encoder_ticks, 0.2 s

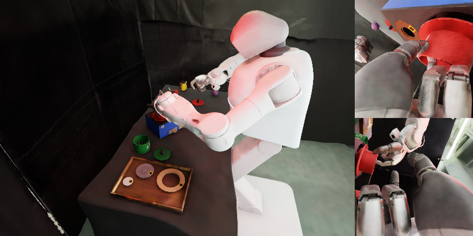R joints 74 -79 -13 113 -34 -8 23, 375 -140 221, -3 99 -11, -94 1 33, 34, tips -47 -73 198, -44 -116 198, -24 -78 95, -3 -79 90, 15 -86 80. L joints 62 -40 23 84 -92 22 -6, 505 47 145, -15 -51 -85, 98 -16 -8, 1, tips -40 89 189, -41 98 188, -26 77 97, -6 78 92, 12 85 81. Camera 159 968 784, 24 -78 -58, -95 -30 0
2889,1150,1900,3330,1666,1962,2304,34,-47,-73,198,-44,-116,198,-24,-78,95,-3,-79,90,15,-86,80,2752,1597,2314,3005,1006,2296,1983,1,-40,89,189,-41,98,188,-26,77,97,-6,78,92,12,85,81

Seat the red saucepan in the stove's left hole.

2889,1150,1900,3330,1666,1962,2304,36,-46,-74,198,-44,-115,198,-24,-78,95,-3,-79,90,15,-86,80,2749,1599,2312,3002,1002,2291,1986,0,-40,89,189,-41,98,189,-26,77,97,-6,79,92,12,85,81
